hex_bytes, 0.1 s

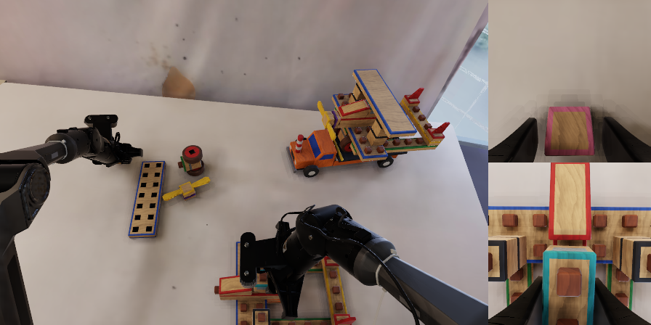R 52 622 198, -26 97 -1, 0 1 100, 31. L -348 710 566, -2 86 50, 100 1 1, 49. Camera 733, 0 79 61, 100 0 0

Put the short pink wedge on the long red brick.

7FB800811800800800FFF800800800800800800813
